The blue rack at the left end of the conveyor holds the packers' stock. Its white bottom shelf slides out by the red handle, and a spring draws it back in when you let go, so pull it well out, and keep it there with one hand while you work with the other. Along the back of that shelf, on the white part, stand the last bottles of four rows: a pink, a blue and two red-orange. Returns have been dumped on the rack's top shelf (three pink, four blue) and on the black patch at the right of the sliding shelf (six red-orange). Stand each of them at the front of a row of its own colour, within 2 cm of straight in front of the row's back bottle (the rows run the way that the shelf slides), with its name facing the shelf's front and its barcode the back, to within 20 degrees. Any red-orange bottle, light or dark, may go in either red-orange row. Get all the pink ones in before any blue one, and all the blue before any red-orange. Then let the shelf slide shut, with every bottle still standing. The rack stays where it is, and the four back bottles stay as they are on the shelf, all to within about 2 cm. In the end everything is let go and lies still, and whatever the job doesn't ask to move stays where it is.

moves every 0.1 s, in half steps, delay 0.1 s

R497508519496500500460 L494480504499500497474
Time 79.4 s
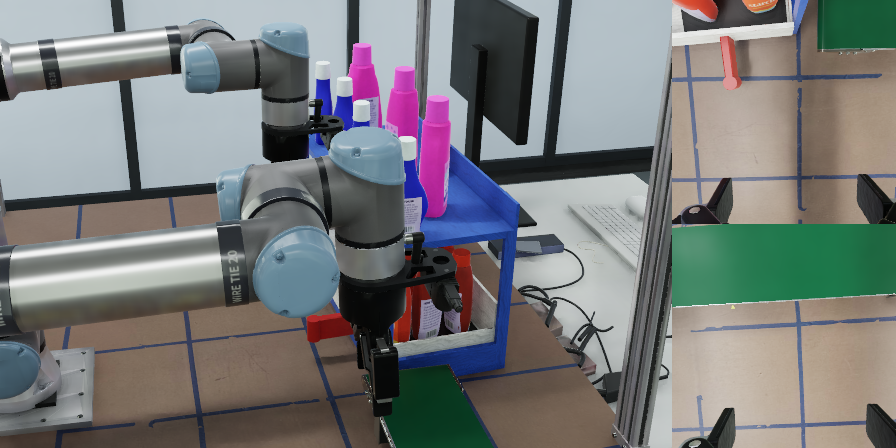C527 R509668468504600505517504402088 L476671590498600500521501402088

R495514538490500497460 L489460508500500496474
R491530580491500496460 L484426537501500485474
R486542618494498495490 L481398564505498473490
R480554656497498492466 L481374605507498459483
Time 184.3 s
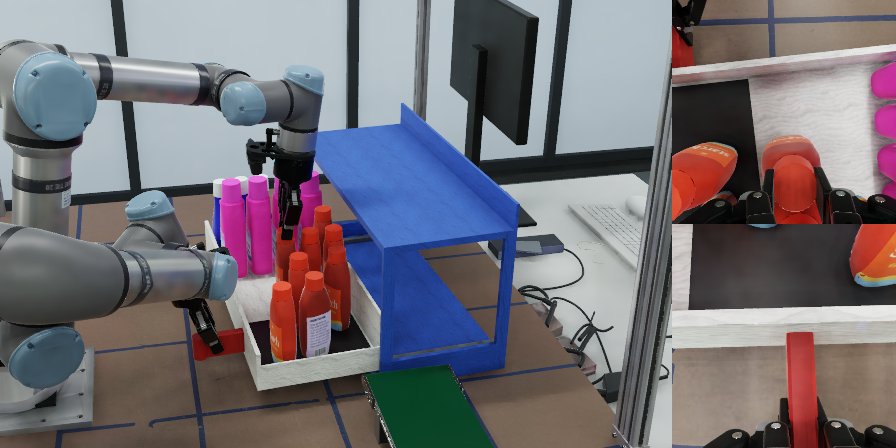C527 R441742605531595508528499404017 L472704647487599497481500598038

R499492502
R499492502
R499492502
R499492502
R499492502
R499492502
R499492502 L504478497
R499492502 L504454496
R499492502 L505438480
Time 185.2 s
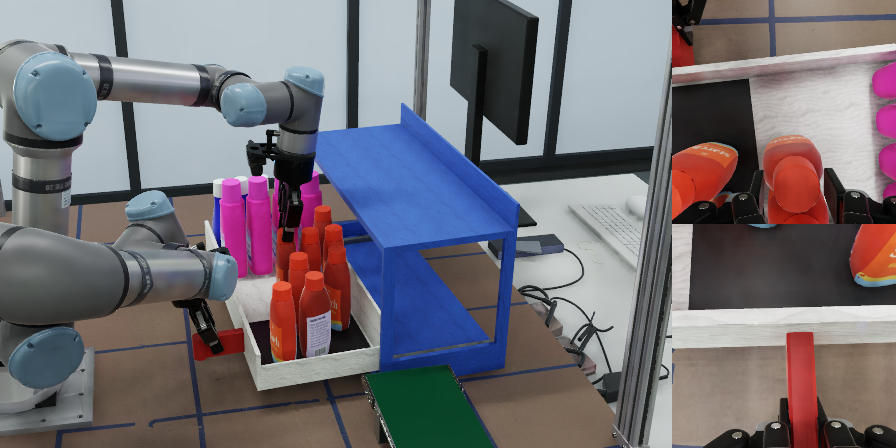C527 R441742605531595508528499404017 L472704647486599497481500598046

R499492502 L506426465501500498500
R499492502 L505438428501500494508
R499492502 L504452394503500490508
R499492502 L501464355502498487508
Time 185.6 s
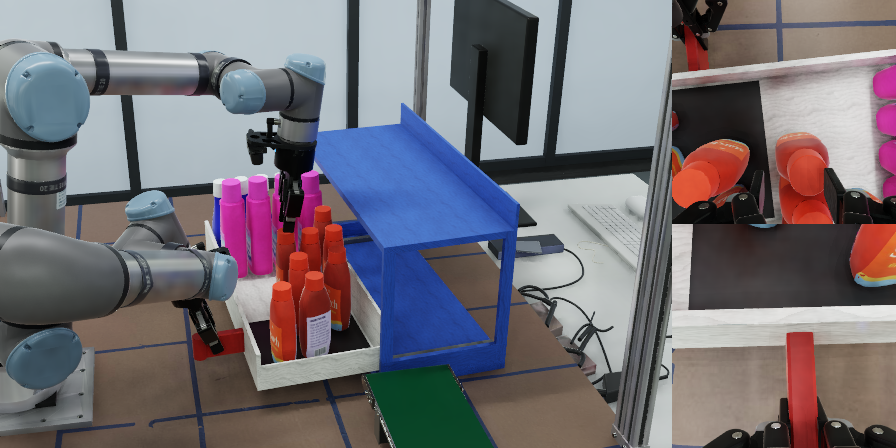C527 R441742605531595508528499404017 L473697643487599498481500598046

R499492502 L499474323503498486508
R499492502 L500474303504496484500
R499492502 L499474292504496484500
R499492502 L499472307504496484500
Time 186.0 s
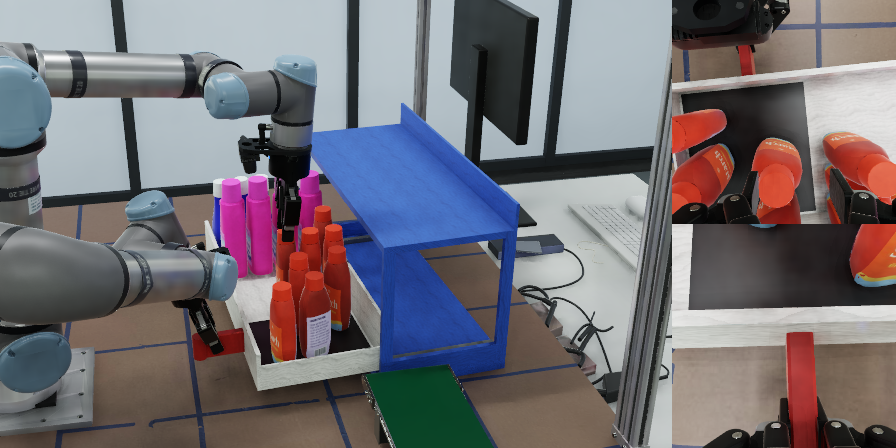C527 R441742605531595508528499404017 L473693623493600499480500598054

R499492502 L498472325503496486500
R499492502 L499488368501496489500
R499492502 L499504403502498492500
R499492502 L499508439
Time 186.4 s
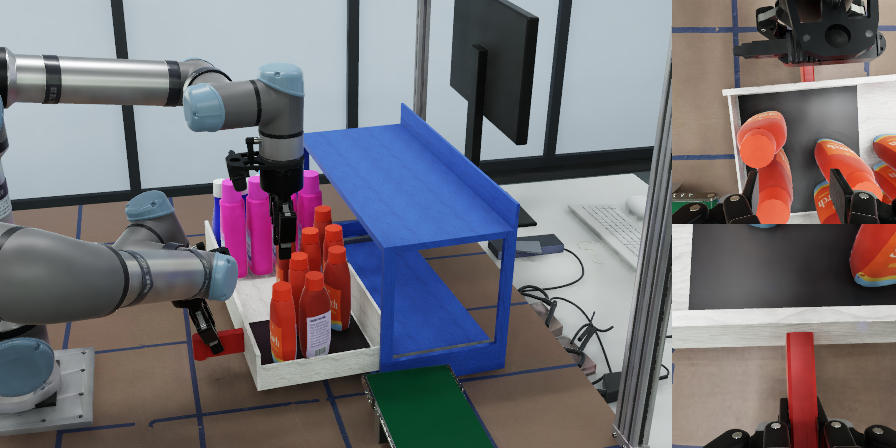C527 R441742605531595508528499404017 L473691602498600500479500598054

R499492502 L499508466
R499492502 L500504482
R499492502 L499502493
R499492502
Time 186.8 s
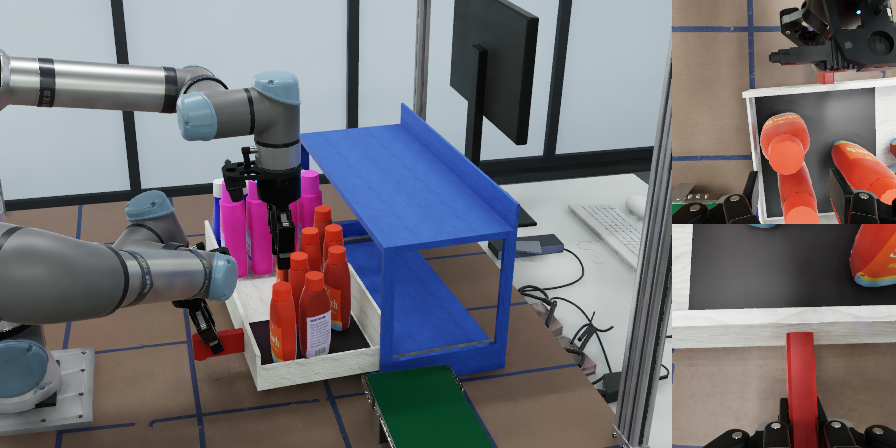C527 R441742605531595508528499404017 L473692596500600500478500598054

R499492502
R499492502
R499492502
R499492502
R499492502
R499492502 L500522500
R499492502 L501544498
R499492502 L502570496
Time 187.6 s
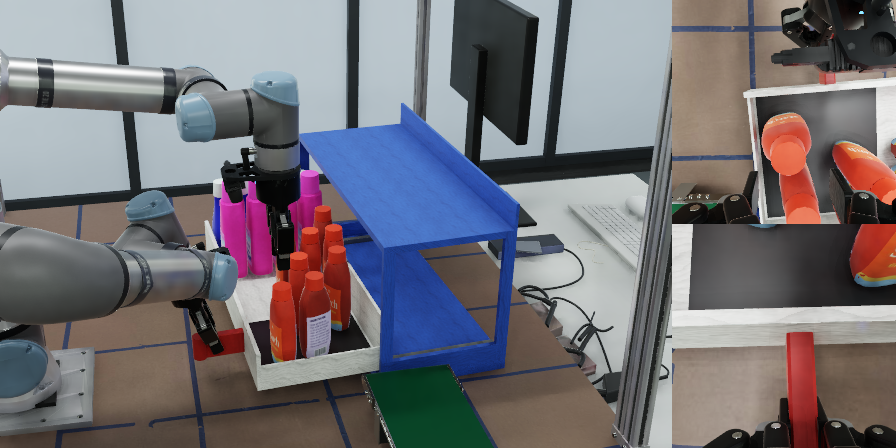C527 R441742605531595508528499404017 L473692596500600500478500598054

R499492502 L502590496
R499492502 L500590496
R499492502 L500584496
R499492502 L500558496499500502460
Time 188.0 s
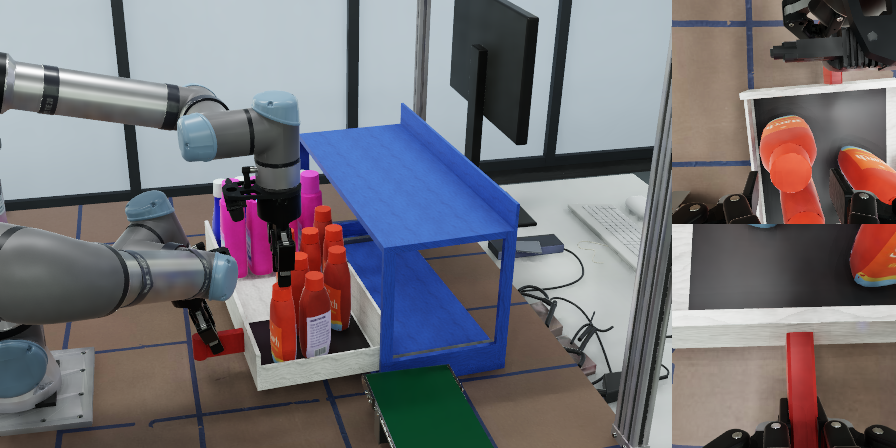C527 R441742605531595508528499404017 L473701596500600500478500598054

R499492502 L499534497499500502460
R499492502 L501516498499500502460
R499492502 L501508498
R499492502 L501504498500500500460
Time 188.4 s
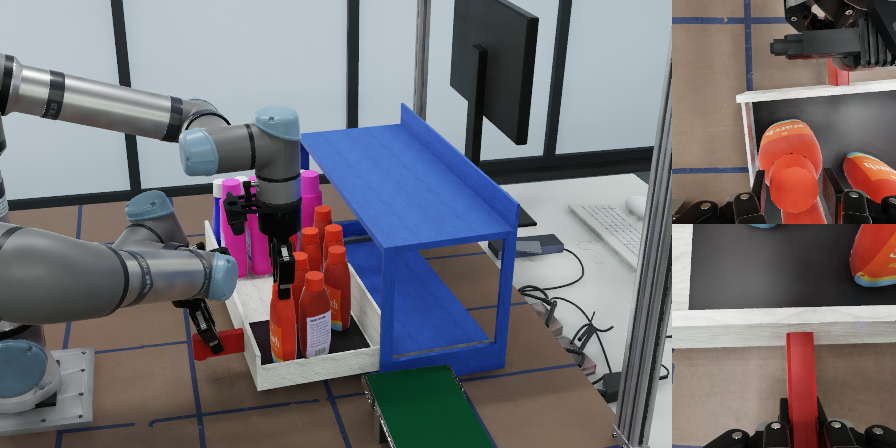C527 R441742605531595508528499404017 L473707596500600500478500598040

R499492502 L501504498500500500465
R499492502 L501502498500500500465
R499492502 L501502498500500500465
R499492502
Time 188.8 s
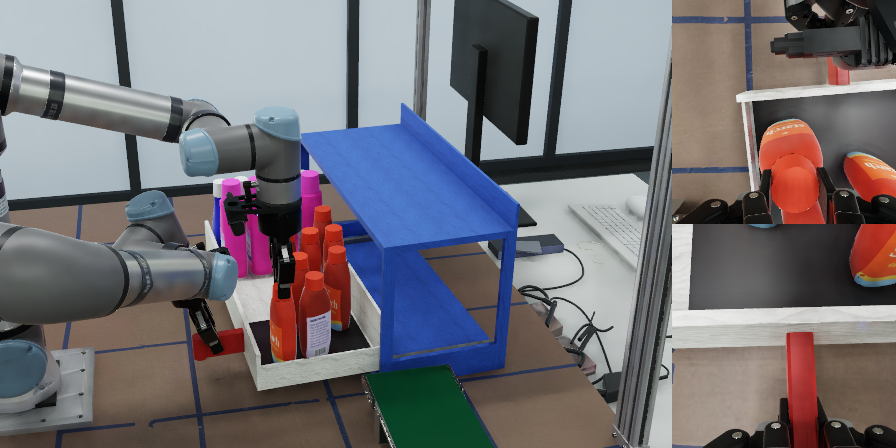C527 R441742605531595508528499404017 L473707596500600500478500598035

R499492502
R499492502 L498490499
R499492502 L497478501
R499492502 L483468525
R499492502 L470456550500504500490
R499492502 L450456600500508500490
R499492502 L432458640500512500490
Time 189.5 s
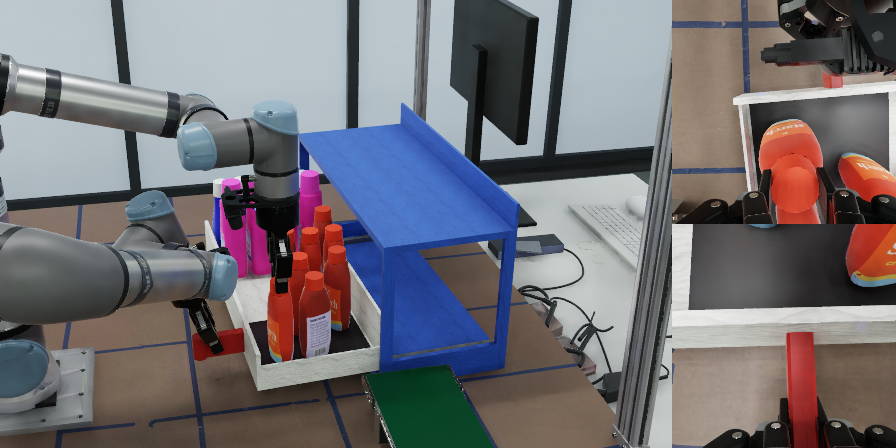C527 R441742605531595508528499404017 L472704598500600500479500598035

R499492502 L426462678500512500490
R499492502 L425466704500514500490
R499492502 L432466721500514500490
R499492502 L439466729500514500490
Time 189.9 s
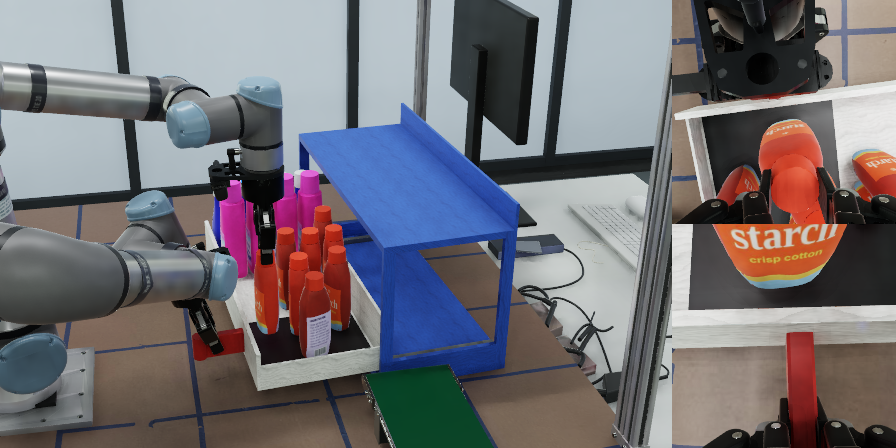C527 R441742605531595508528499404017 L464699617500600500484500599035

R499492502 L455464732500512500490
R499492502 L471466732500512500490
R499492502 L508470708500510500490
R499492502 L540474683500510500490
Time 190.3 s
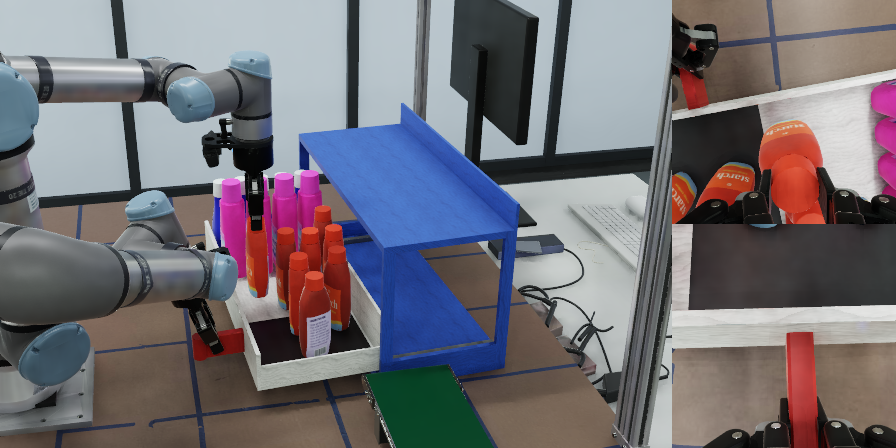C527 R441742605531595508528499404017 L458695645500600500489500599035

R499492502 L581486646500508500490
R499492502 L610496616
R499492502 L604518579
R499492502 L588534551
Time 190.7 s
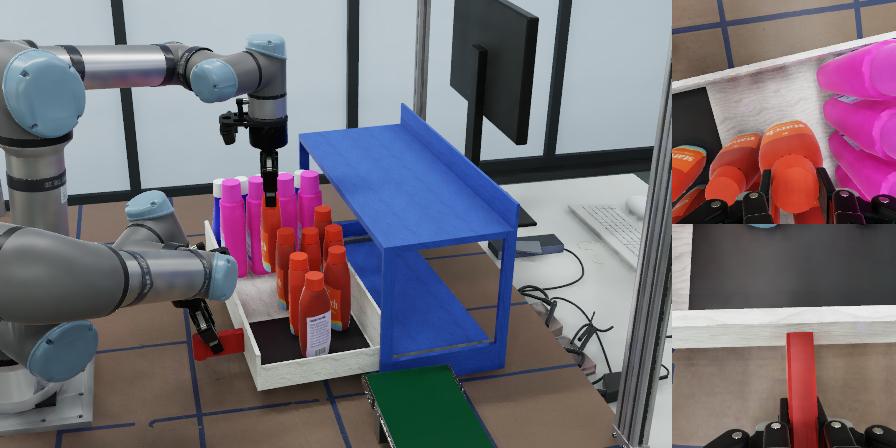C527 R441742605531595508528499404017 L466693664500600500492500600035

R499492502 L560532528
R499492502 L537524516
R499492502 L521514508
R499492502 L511506505
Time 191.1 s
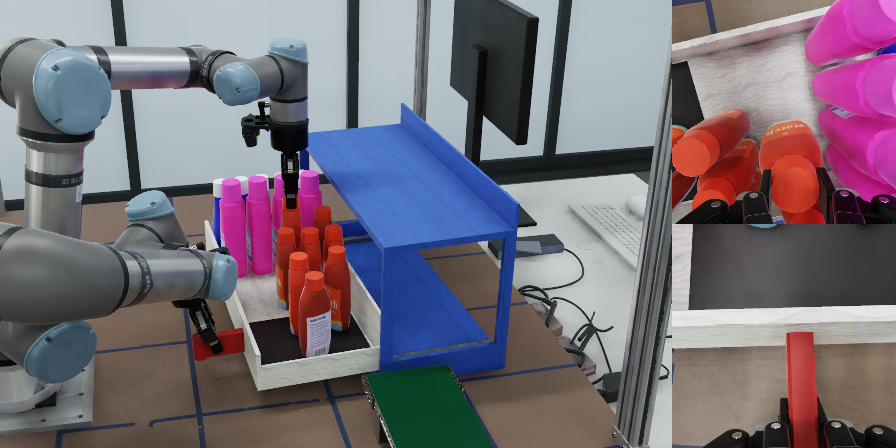C527 R441742605531595508528499404017 L474697668499600500493500600035

R499492502 L505502503
R499492502
R499492502
R499492502 L496496498
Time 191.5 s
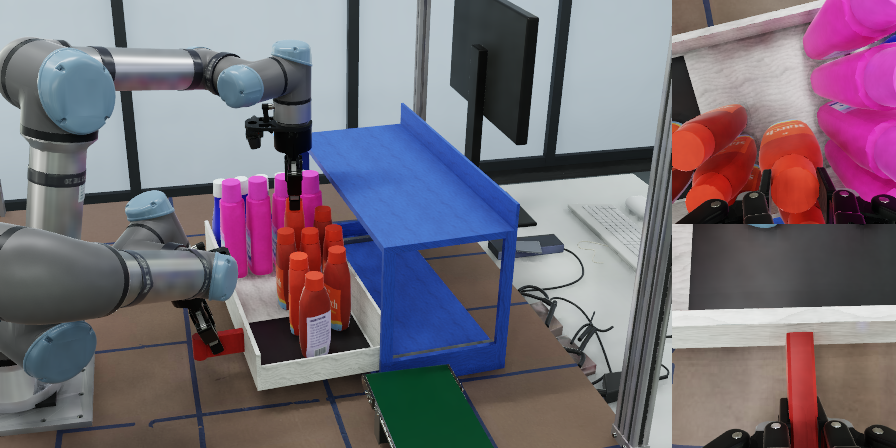C527 R441742605531595508528499404017 L476698669500600500493500600035

R499492502 L496496498
R499492502 L496496498
R499492502 L496498498
R499492502
R499492502
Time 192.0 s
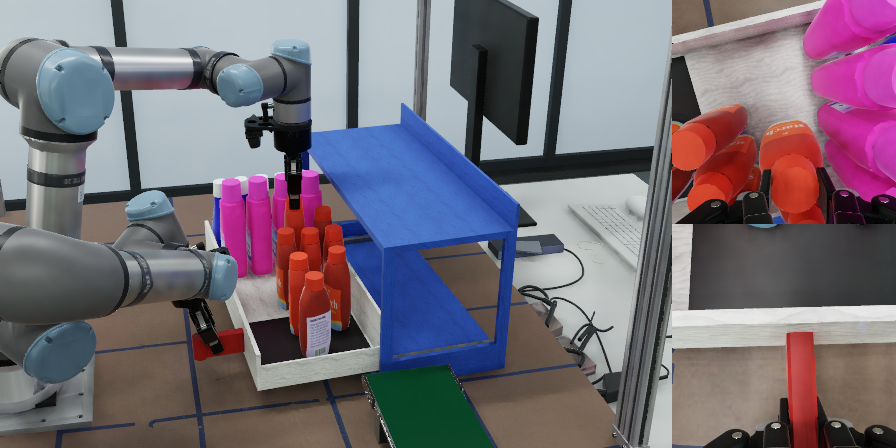C527 R441742605531595508528499404017 L475697669500600500493500600035

R499492502
R499492502
R499492502
R499492502
R499492502
R499492502 L509514504
R499492502 L519530507
R499492502 L521544508
R499492502 L520554505
R499492502 L513552504
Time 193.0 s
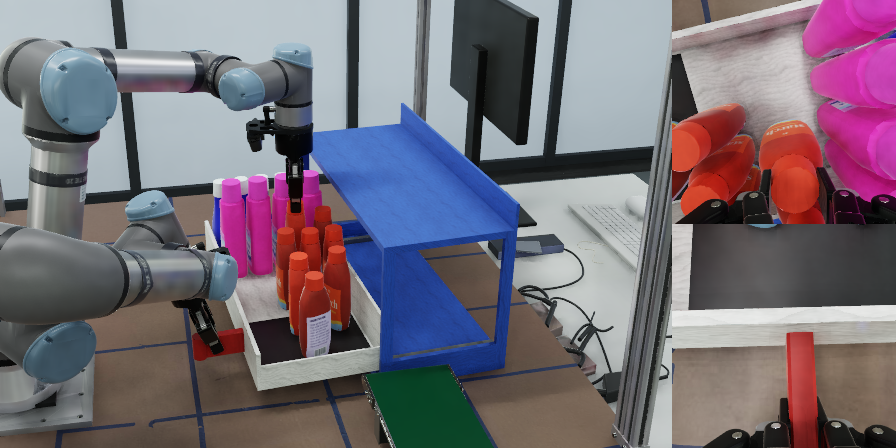C527 R441742605531595508528499404017 L476700669500600500493500600035

R499492502 L508546502
R499492502 L506534501500500500514
R499492502 L504524500500500500512
R499492502 L503516499500500500512
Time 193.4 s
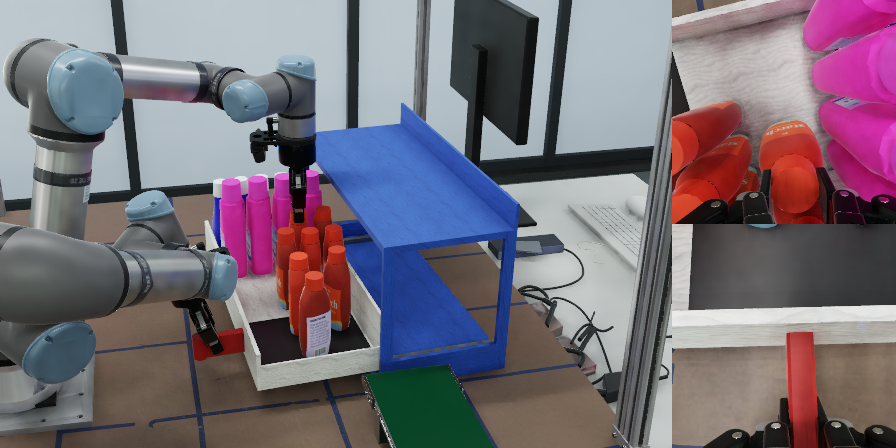C527 R441742605531595508528499404017 L478706670500600500493500600035

R499492502 L503510499500500500512
R499492502 L500506500500500500512
R499492502 L500504500
R499492502
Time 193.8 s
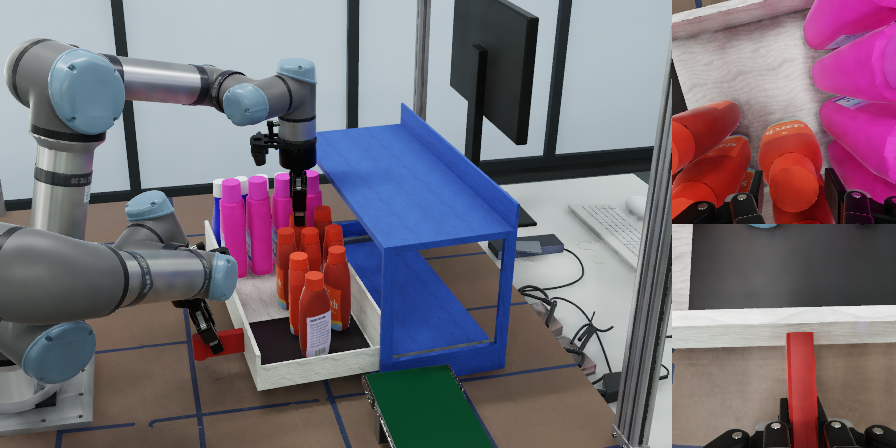C527 R441742605531595508528499404017 L478707670500600500493500600047

R499492502
R499492502
R499492502
R499492502
R499492502 L500476496
R499492502 L499454493
R499492502 L498436472499502497500
R499492502 L497422452500504496500
R499492502 L497432404501510494508
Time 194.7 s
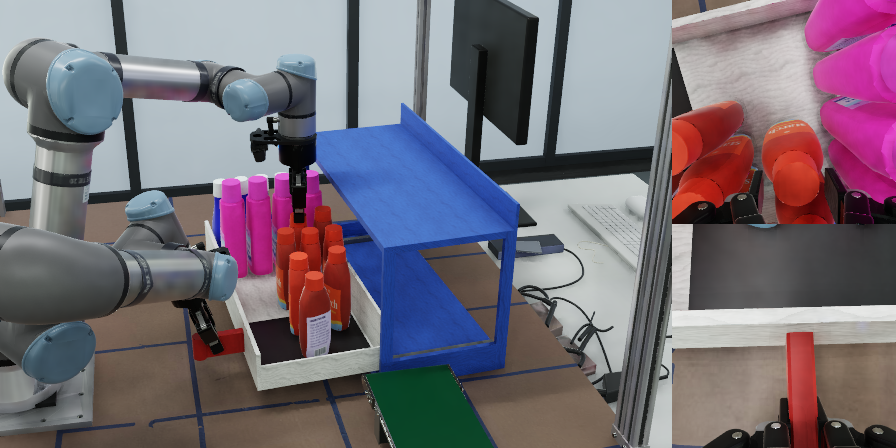C527 R441742605531595508528499404017 L478704669500600500493500600047

R499492502 L496446361501516494508
R499492502 L502456318500522496508
R499492502 L506462288501526498508
R499492502 L511464291499526502500
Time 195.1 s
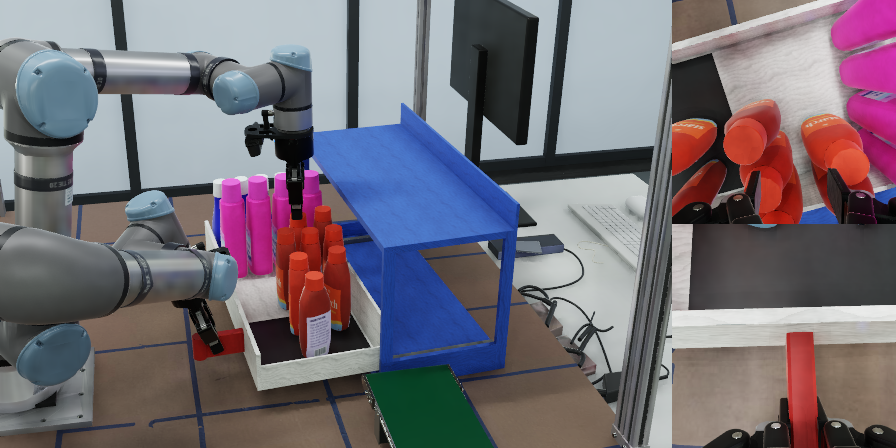C527 R441742605531595508528499404017 L478697654502600500499500600053

R499492502 L512464302500526504500
R499492502 L509480348500520504500
R499492502 L507498387500516504500
R499492502 L504504430501510503500
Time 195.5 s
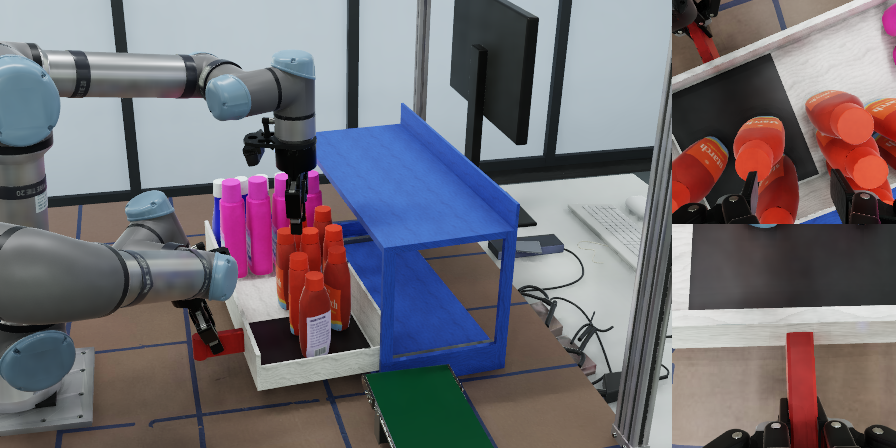C527 R441742605531595508528499404017 L479693631501600500509500600055

R499492502 L500506460
R499492502 L499504479
R499492502 L500500491
R499492502 L500500496
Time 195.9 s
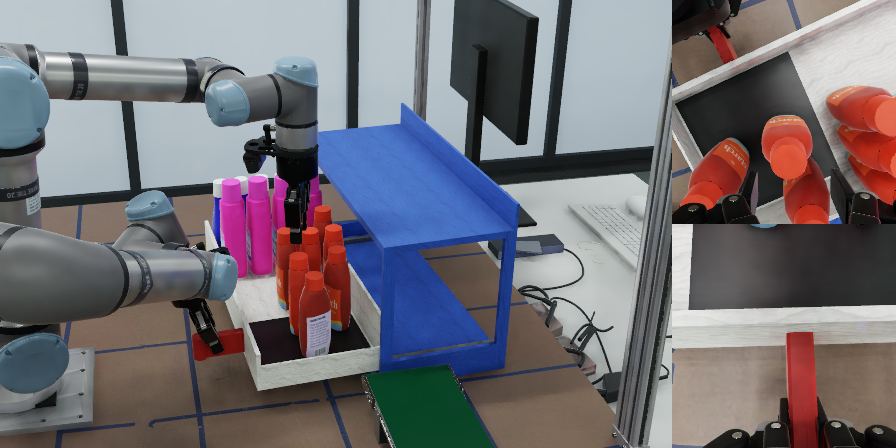C527 R441742605531595508528499404017 L480694624500600500513500599055

R499492502
R499492502
R499492502
R499492502
R499492502
R499492502 L500520500
R499492502 L500540500
R499492502 L500562500
R499492502 L500580500
